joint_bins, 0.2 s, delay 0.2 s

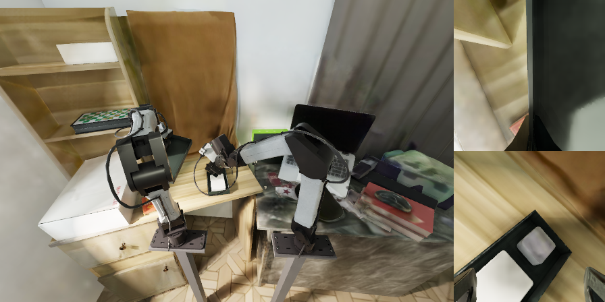R joints 55 96 60 -4 16 -20, 304 121 143, 65 45 -61, 75 -51 43, 79. L joints 25 78 77 -67 -1 34, 272 359 212, 34 17 -92, -12 -97 -22, 2. Camera -323 7 652, 82 7 -57, 6 -100 -3

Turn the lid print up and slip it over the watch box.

126 127 114 160 117 101 205 128 128 129 128 128 128 1
